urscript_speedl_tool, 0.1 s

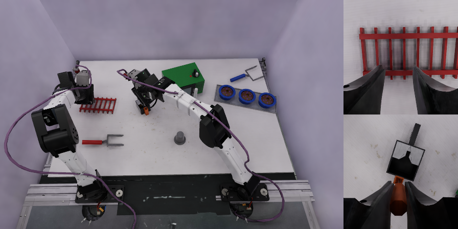R -135 830 571, -47 77 43, 67 0 74, 16. L -418 875 608, 6 77 64, 100 -1 -7, 42. Camera 941, 0 86 51, 100 0 0

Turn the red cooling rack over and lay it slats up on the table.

speedl(in_tool([0.000, 0.000, 0.000, 0.00, 0.00, 0.00]), a=5) # right
rq_move(255) # right
speedl(in_tool([-0.027, 0.006, 0.089, 0.01, -0.01, 0.03]), a=5) # left
rq_move(139) # left
